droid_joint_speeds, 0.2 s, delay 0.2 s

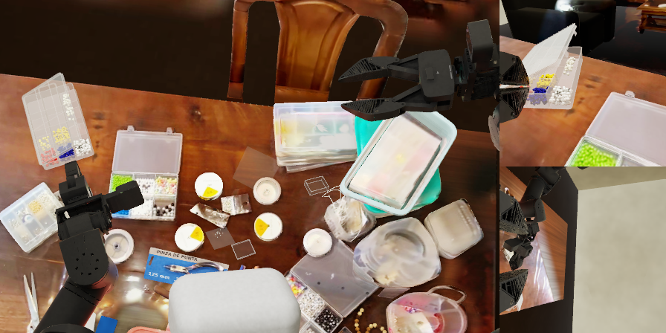R joints 77 -125 -90 -74 -83 10 83, 495 -134 559, -17 97 -18, 99 17 -1, 42. L joints 8 29 -13 -112 -67 50 -38, 481 415 90, 71 36 -60, -54 -27 -80, 0. Camera -29 -44 1565, 35 4 -93, 12 -99 0

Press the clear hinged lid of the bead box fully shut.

[0.00, 0.00, 0.00, 0.00, 0.00, 0.00, 0.00, 0.54, -0.55, 0.22, 0.02, 0.28, 0.18, -0.14, -0.61, 1.00]
